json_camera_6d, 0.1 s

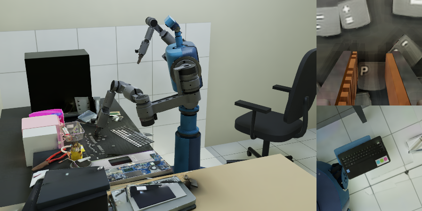R -139 -319 2507, -36 90 25, 5 -25 97, 68. L -342 154 1921, -37 90 25, -18 -33 93, 14. Base. Camera 819, 0 -94 -34
{"right": {"position": [-0.139, -0.319, 2.507], "rotation": [-0.930, -0.364, -0.048, 0.049, -0.253, 0.966], "gripper": 0.068}, "left": {"position": [-0.342, 0.154, 1.921], "rotation": [-0.913, -0.293, -0.285, -0.182, -0.333, 0.925], "gripper": 0.014}, "base": [0.000, 0.000, 0.000]}

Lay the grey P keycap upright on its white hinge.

{"right": {"position": [-0.139, -0.319, 2.507], "rotation": [-0.931, -0.363, -0.047, 0.050, -0.253, 0.966], "gripper": 0.068}, "left": {"position": [-0.343, 0.154, 1.922], "rotation": [-0.912, -0.295, -0.285, -0.179, -0.339, 0.924], "gripper": 0.003}, "base": [0.000, 0.000, 0.000]}
